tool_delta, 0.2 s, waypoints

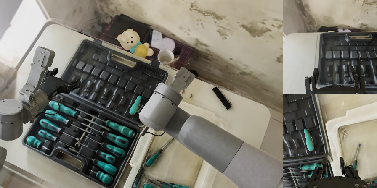R 31 849 240, -2 98 18, 82 12 -56, 29. L -228 845 374, 31 62 72, 93 -2 -37, 70. Camera 953, 0 94 35, 100 0 0

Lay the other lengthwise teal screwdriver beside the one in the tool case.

R459553495501494510501
